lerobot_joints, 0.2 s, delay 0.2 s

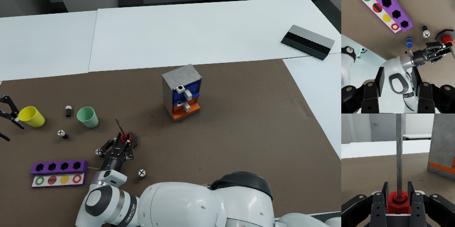R joints 61 49 10 -85 -93 93 134, 490 160 75, 95 -29 -12, -29 -96 0, 35. L joints -24 -4 34 -103 -16 76 -36, 438 442 293, -33 -38 -86, 76 -65 0, 44. Camera 145 -5 810, 51 -5 -86, -10 -99 0
{"right_j1.pos": 60.6, "right_j2.pos": 49.0, "right_j3.pos": 9.5, "right_j4.pos": -85.2, "right_j5.pos": -93.3, "right_j6.pos": 93.5, "right_j7.pos": 134.3, "right_grip.pos": 39, "left_j1.pos": -24.2, "left_j2.pos": -3.7, "left_j3.pos": 33.8, "left_j4.pos": -102.6, "left_j5.pos": -15.9, "left_j6.pos": 75.9, "left_j7.pos": -36.4, "left_grip.pos": 50}

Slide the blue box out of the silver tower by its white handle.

{"right_j1.pos": 57.5, "right_j2.pos": 31.0, "right_j3.pos": 12.8, "right_j4.pos": -108.5, "right_j5.pos": -90.6, "right_j6.pos": 100.5, "right_j7.pos": 136.1, "right_grip.pos": 39, "left_j1.pos": -24.2, "left_j2.pos": -3.7, "left_j3.pos": 33.8, "left_j4.pos": -102.6, "left_j5.pos": -15.9, "left_j6.pos": 75.9, "left_j7.pos": -36.4, "left_grip.pos": 49}
